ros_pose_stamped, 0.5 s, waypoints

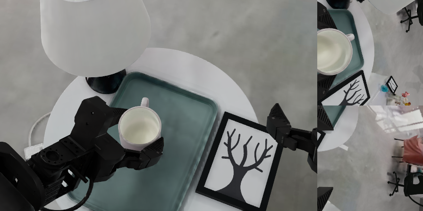R 479 -239 215, 80 11 -59, 15 -99 2, 108. L 441 48 122, 62 -45 -64, -59 -80 0, 83. Camera 155 -9 849, 42 4 -91, 10 -100 0
right_pose: {position: {x: 0.4792, y: -0.2394, z: 0.2152}, orientation: {x: -0.889, y: -0.071, z: -0.452, w: 0.025}}
right_gripper: {position: 0.1078}
left_pose: {position: {x: 0.4414, y: 0.0481, z: 0.1224}, orientation: {x: 0.861, y: -0.283, z: 0.401, w: 0.131}}
left_gripper: {position: 0.0828}

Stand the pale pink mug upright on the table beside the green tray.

left_pose: {position: {x: 0.4908, y: 0.1935, z: 0.1128}, orientation: {x: 0.862, y: -0.284, z: 0.400, w: 0.132}}
left_gripper: {position: 0.0424}
